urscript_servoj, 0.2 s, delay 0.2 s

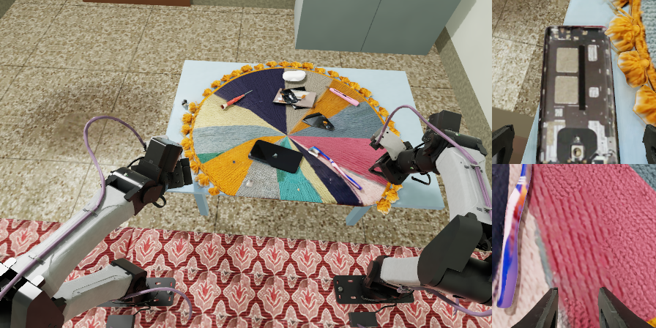R joints -20 78 63 -59 -27 -59, 289 -334 44, 39 35 -86, 68 -74 1, 27. L joints -27 64 47 -39 -22 -29, 283 235 42, 64 10 -76, 15 -99 1, 90. Camera -119 27 741, 52 -1 -86, -1 -100 0
servoj([-0.3537, 1.3678, 1.0993, -1.0284, -0.4756, -1.0287]) # right
rq_move(177) # right
servoj([-0.4776, 1.1148, 0.8234, -0.6773, -0.3898, -0.5148]) # left
rq_move(0) # left

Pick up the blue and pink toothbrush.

servoj([-0.3139, 1.3397, 1.0728, -1.0070, -0.4610, -0.9797]) # right
rq_move(178) # right
servoj([-0.4663, 1.1276, 0.8076, -0.6516, -0.3813, -0.5021]) # left
